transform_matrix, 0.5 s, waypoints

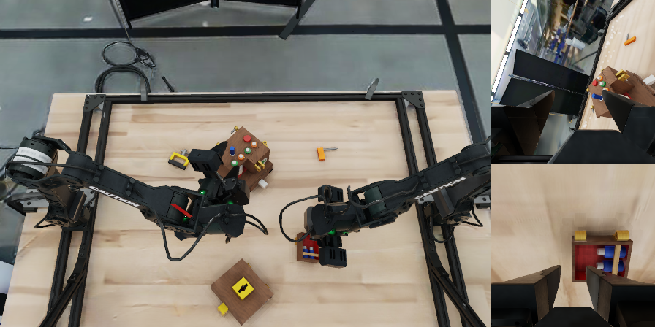R -49 -141 51, 3 43 -90, -100 6 0, 27. L 83 63 203, 91 -36 -21, -32 -30 -90, 77. Camera -309 19 1022, 42 1 -91, -1 -100 -1
right matrix: -0.055 -0.998 0.026 -0.049 -0.899 0.061 0.435 -0.141 -0.435 0.000 -0.900 0.051; gripper: 0.027
left matrix: -0.267 -0.323 0.908 0.083 -0.883 -0.297 -0.365 0.063 0.387 -0.899 -0.206 0.203; gripper: 0.077

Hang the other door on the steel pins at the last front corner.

right matrix: -0.053 -0.998 0.027 -0.048 -0.899 0.060 0.434 -0.131 -0.435 -0.001 -0.900 0.032; gripper: 0.026
left matrix: -0.267 -0.323 0.908 0.083 -0.883 -0.296 -0.364 0.064 0.387 -0.899 -0.206 0.203; gripper: 0.078
